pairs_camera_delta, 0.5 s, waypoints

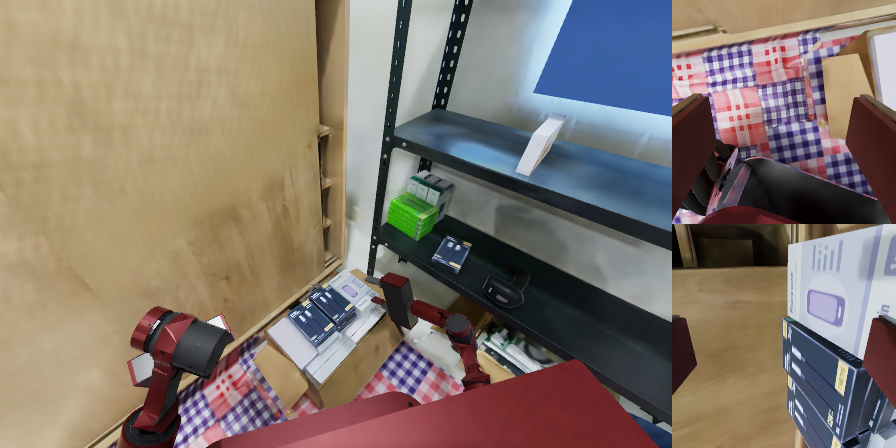R 120 215 896, -63 -12 77, 28 89 37, 76. L -302 295 605, -20 54 82, 82 -37 44, 59. Base. Head -14 40. Camera 1087, 0 -77 -64

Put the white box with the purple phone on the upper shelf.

R: position x=+36 y=+66 z=+10 rotation rx=+2.6 ry=-1.8 rz=+1.6 grip=+1 | L: position x=+0 y=+0 z=+0 grip=+1 | base forward=+0 left=+0 turn_left=-0.2 | head pan=+0.1 tilt=-0.1
